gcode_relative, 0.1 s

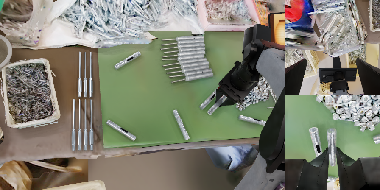R 340 -389 25, 7 -7 -100, -74 -68 0, 13. L 272 355 315, 46 -1 -89, 1 -100 2, 87. Camera -1 1 870, 38 -18 -91, -7 -98 17

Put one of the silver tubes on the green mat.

T1 G91 G1 X0.0 Y0.0 Z0.0 A0.1 B-0.1 C0.1 S0.0
